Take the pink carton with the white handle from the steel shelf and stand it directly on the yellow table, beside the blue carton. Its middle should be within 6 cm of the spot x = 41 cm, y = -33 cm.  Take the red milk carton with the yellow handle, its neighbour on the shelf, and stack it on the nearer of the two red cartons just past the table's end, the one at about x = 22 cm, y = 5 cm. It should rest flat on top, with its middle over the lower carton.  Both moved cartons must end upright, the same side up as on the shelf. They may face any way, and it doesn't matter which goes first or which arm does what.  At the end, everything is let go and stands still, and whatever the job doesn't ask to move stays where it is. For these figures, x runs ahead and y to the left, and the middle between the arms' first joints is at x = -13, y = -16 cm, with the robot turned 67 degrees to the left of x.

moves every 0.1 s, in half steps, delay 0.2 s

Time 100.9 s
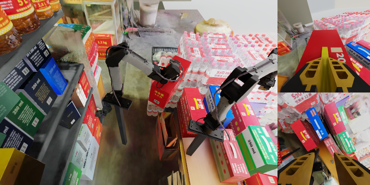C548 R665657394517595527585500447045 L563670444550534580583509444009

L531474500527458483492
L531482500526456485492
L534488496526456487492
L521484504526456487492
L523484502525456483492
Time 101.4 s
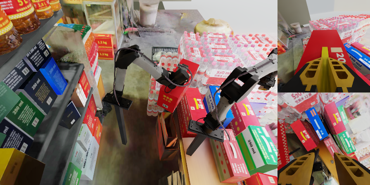C548 R665657394517595527585500447045 L576673438551531580583507444009

L521478502527458483492
L519474504529458482492
L511470506529456480492
L502466510529456482492
L494462513529456482492
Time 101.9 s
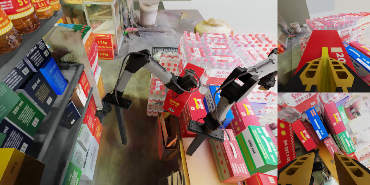C548 R665657394517595527585500447045 L587680434552531580583506444009

L489462516530454484492
L483458519530454484492
L481456518529454482492
L479456518529454482492
L481454518529454482492
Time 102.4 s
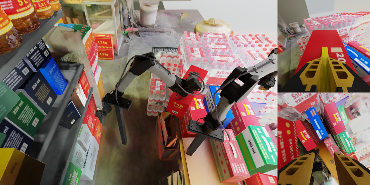C548 R665657394517595527585500447045 L592682433552531580583506444009

L479454516527456483492
L473452517527456483492
L469450518529456482492
L467450519529458482492
L467448521529456482492
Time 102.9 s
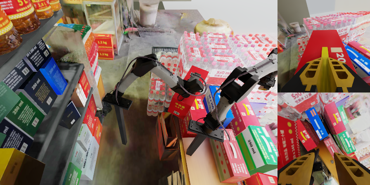C548 R665657394517595527585500447045 L594683432551531580583506445009

L465448521530456484492
L465448521530456484492
L465450521530456484491
L465450521529456482492
L465448521529456482491
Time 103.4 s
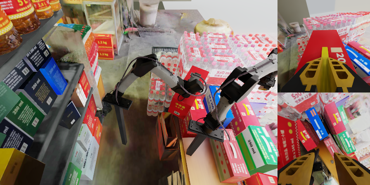C548 R665657394517595527585500447045 L594684432551531580583506445009

L465448521529456482492
L465448521529456482491
L473446519529458482492
L483446518529458482491
L499446516529456482491
L511444514529456480491
L519444513528456478491
L521444512528456478491
L519444515528456478491
L516446517528456478491
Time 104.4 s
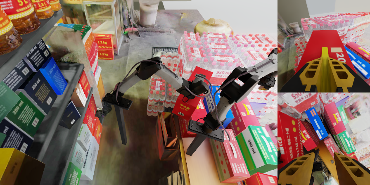C548 R665657394517595527585500447045 L605685430551530581584504445010

L512450520529456480491
L506452523527454481491
L501454524525454481491
L495456525523456479491
L484456525522456475491
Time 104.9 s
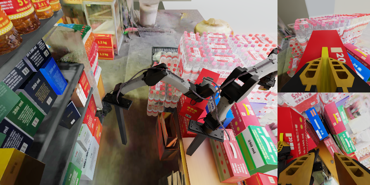C548 R665657394517595527585500447045 L617690429552528581583505445010

L476454525522456475491
L468468524521458480492
L466492525519460484491
L461518522517464493492
L459542522516468501492
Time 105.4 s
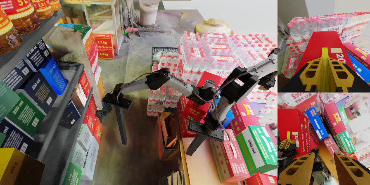C548 R665657394517595527585500447045 L620694428552527581583504445009

L459558518515472505492
L460570516516474511492
L458564514518474511492
L457574510517476513492
L455586511516476517492
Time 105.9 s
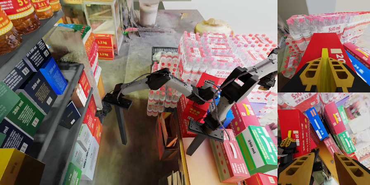C548 R665657394517595527585500447045 L620696430551528581584502446009

L455594509516478519492
L455600509516478519492
L454606507515480524492
L454612507515482524492
L454616507515482526492
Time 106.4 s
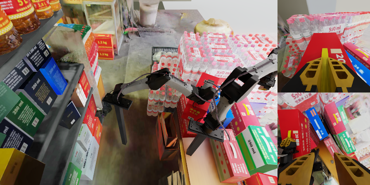C548 R665657394517595527585500447045 L620696431551529581585502447009

L452624507515484528492
L452628507513484528492
L452628505513484528492
L452626507513484528492
L452626507513484528492
L452626507513484528492
L452626505513484528492
L452626505513484528492
L454626507513484528492
L454626507513486528492
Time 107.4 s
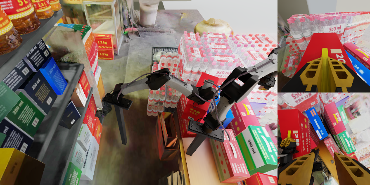C548 R665657394517595527585500447045 L620696431550529582585501447009

L456624506513486528492
L456626504514486530492
L456626504514486530492
L456624506515486528492
L456626506515486528492
L454626507514486530492
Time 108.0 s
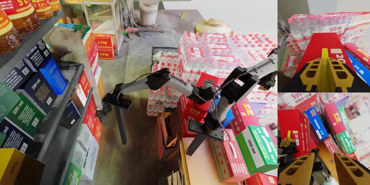C548 R665657394517595527585500447045 L620696431550529582585501448009

L454626507514486530492
L456626506513486528492
L456626506516486530492
L456626506516486530492
L456626506514486530492
L456626506513486528492
L456626506513486528492
L456626506516486530492
L456626506516486530492
L456626506514486530492
L456626506513486528492
L456626506513486528492
L456626506516488530492
L456626506516488530492
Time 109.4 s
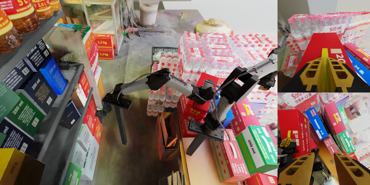C548 R665657394517595527585500447045 L620696431550529582585501448009

L454626507514486530492
L454626507514486530492
L454626507513486528492
L456626506514488530492
L456626506514488530492
L456626506514488530492
L457620508513486528492
L459614510513486526492
L459614510513486526492
L459614510513486526492
L459614510513486526492
L459614510513486526492
L459614510513486526492
L459612510513488526492
L461612511513488526492
L463610511513490528492
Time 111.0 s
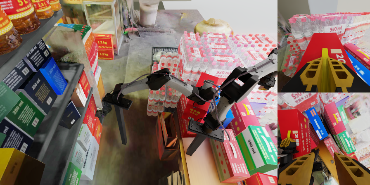C548 R665657394517595527585500447045 L619696431549528583586501449009

L465610511512492528492
L467610510512492528492
L467610510512494528493
L467610510512494528493
L467612510510494531493
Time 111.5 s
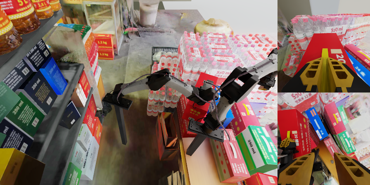C548 R665657394517595527585500447045 L619696431547527584587500451008

L469610510510494531493
L469610510510494529493
L469610510510494529493
L469610510510494531493
L469610510510494531493
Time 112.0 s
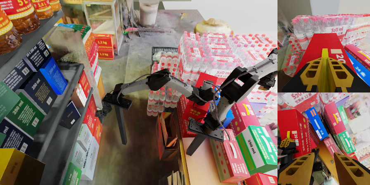C548 R665657394517595527585500447045 L619696431547526584587500451008

L471610510510496529493
L471610510510496531493
L471612510510496531493
L471610510510496531493
L471610510510496531493
L471610510510496531493
L475616507508500531493
L479620506506502531493
L479618506506502531493
L477618506506502531493
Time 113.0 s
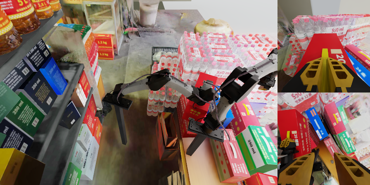C548 R665657394517595527585500447045 L618696431547526585588500452008

L477618506506502531493
L476618505506502531493
L477618506506502531493
L477618506506502531493
L477618506506502531493
L476618505504502532493
L476618505504502532493
L477618506504502532493
L477618506504502532493
L477618506504502532493
L480614504504504530493
L484610503502504530493
L484608503502504530493
L484608503501504528493
L486608501501506528493
L486608501501506528493
L486608501501506528493
L486608501501506528493
L486608501502506530493
L485608499502506530493
L485608499501506528493
L485608499501506528493
L484608501501506528493
L484608501501506528493
L484608501502506530493
L484608501502506530493
L485608499501506528493
L485608499501506528493
L486608501501506528493
L484608501501506528493
L484608501501506528493
L484608499501506528493
L484610499502506530493
L484608501501506528493
L484608501501506528493
L484608501501506528493
L484608499501506528493
L487598498501506526493
L491586496500506522493
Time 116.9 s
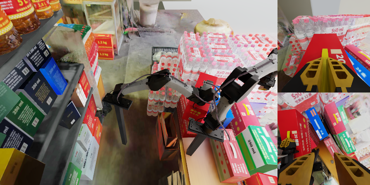C548 R665657394517595527585500447045 L619696431547526585588500452008

L491586496500506522493
L491586498500506522493
L489586498500506522493
L489586498500506522493
L489586498500506522493
L489586498500506522493
L490586500501504524493
L489586498500504522493
L491582498500504522493
L497556496499506515533
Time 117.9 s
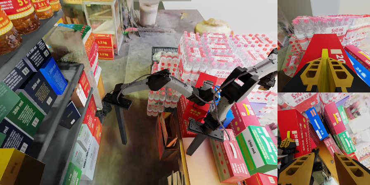C548 R665657394517595527585500447045 L619696431547525585588500452008

L505530493500506508533
L506538491496508511522
L514544487490514510500
L518546486489516508500
L517546484487516507500
L508530480489516508500
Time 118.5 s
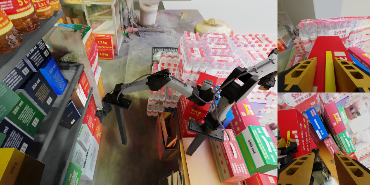C548 R665657394517595527585500447045 L617694432542521588590504456039

L499516474490514510500
L485490466489514508500
L476460458489514506500
L463436454488514502500
L455416458487512494500
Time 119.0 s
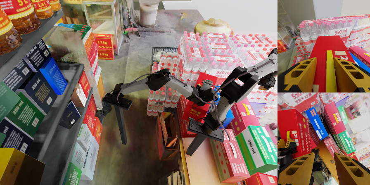C548 R665657394517595527585500447045 L614694431541522588589510456040

L452412462478518494500
L450422461471524495500
L450440463467528498500
L452456460464530501500
L458476463464530503500
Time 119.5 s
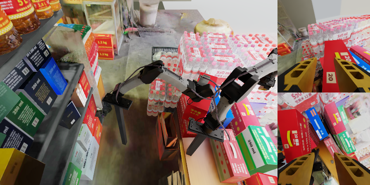C548 R665657394517595527585500447045 L600675427543524587588511454040

L463486464464530503500
L473498466466528504500
L479504467470526504500
L497510472474522501500
L508516478478516500500
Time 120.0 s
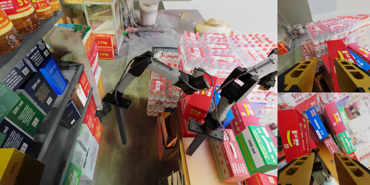C548 R665657394517595527585500447045 L591667426548532582584509447040

L512518477478516500500
L512518477480514500500
L512518477480514500500
L512518477480514500500
L512518477480514500500
L512518477480514500500
L512514479480514500500
L513510481484514499500
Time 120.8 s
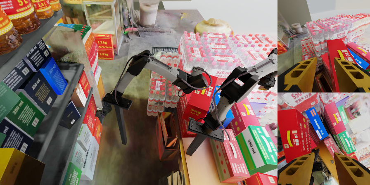C548 R665657394517595527585500447045 L590668426550534580583507445040

L511506484485512499500
L510502486489510498500
L508502488489508498500
L506500489490508500500
L506500489492508500500
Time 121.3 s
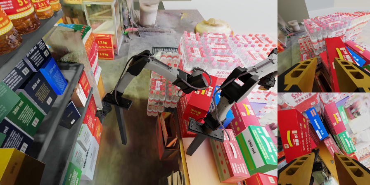C548 R665657394517595527585500447045 L591669425551537578582506443040

L508500488492508500500
L508500488491508498500
L508500488491508498500
L508500488492508500500
L506500489492508500500
L506500489492508500500
L506500489492508500500
L506500489492508500500
L506500489492508500500
L506500489492508500500
L506498491492508500500
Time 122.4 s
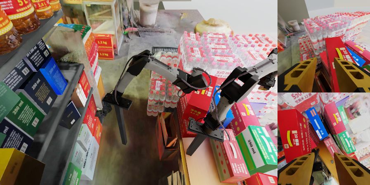C548 R665657394517595527585500447045 L591669424551537577582505443040

L505498493494506499500
L503498495
L502500498
hold
hold
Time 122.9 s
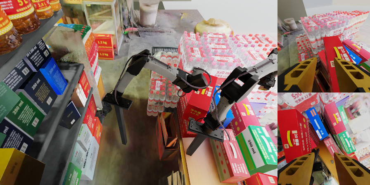C548 R665657394517595527585500447045 L592669423554540575580503440040

hold
hold
hold
hold
hold
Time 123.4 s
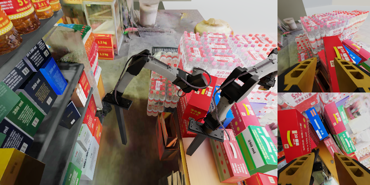C548 R665657394517595527585500447045 L592669423554540574580503440040

hold
hold
hold
hold
hold
